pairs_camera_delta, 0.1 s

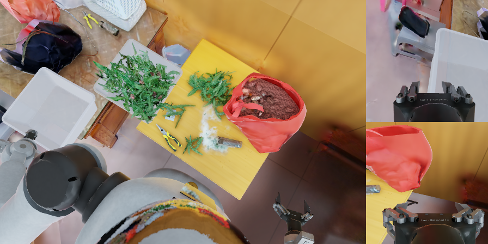R 437 297 1069, 24 -60 76, 96 28 -8, 102. L -642 68 1122, -40 -15 91, 37 -93 0, 50. Camera 1234, 0 -25 -97

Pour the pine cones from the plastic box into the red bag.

L: position x=+20 y=+4 z=-45 rotation rx=+0.6 ry=+0.0 rz=+0.0 grip=+1
